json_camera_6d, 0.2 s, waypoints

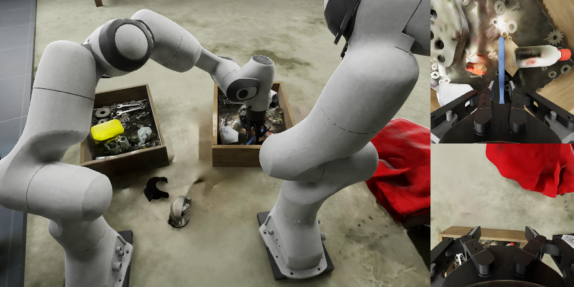R 464 -234 901, 0 70 71, 6 71 -70, 85. L 152 -30 1042, 0 72 70, 75 46 -47, 28. Camera 794, 0 -71 -71
{"right": {"position": [0.464, -0.234, 0.901], "rotation": [0.998, -0.045, 0.043, 0.062, 0.708, -0.703], "gripper": 0.085}, "left": {"position": [0.152, -0.030, 1.042], "rotation": [0.657, -0.529, 0.537, 0.754, 0.456, -0.473], "gripper": 0.028}}

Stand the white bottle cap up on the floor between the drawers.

{"right": {"position": [0.464, -0.234, 0.901], "rotation": [0.998, -0.045, 0.042, 0.062, 0.708, -0.703], "gripper": 0.085}, "left": {"position": [0.151, -0.032, 1.041], "rotation": [0.659, -0.527, 0.537, 0.752, 0.459, -0.473], "gripper": 0.028}}
